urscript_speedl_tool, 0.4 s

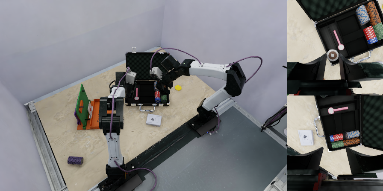R 126 840 720, -53 83 15, 18 -7 98, 85. L -86 895 729, 26 69 68, 92 3 -39, 42. Camera 980, 1 78 62, 100 -1 0

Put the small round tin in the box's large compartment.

speedl(in_tool([0.000, 0.000, 0.000, 0.00, 0.00, 0.00]), a=5) # right
rq_move(0) # right
speedl(in_tool([-0.064, -0.061, -0.070, 0.20, 0.01, -0.16]), a=5) # left
rq_move(165) # left
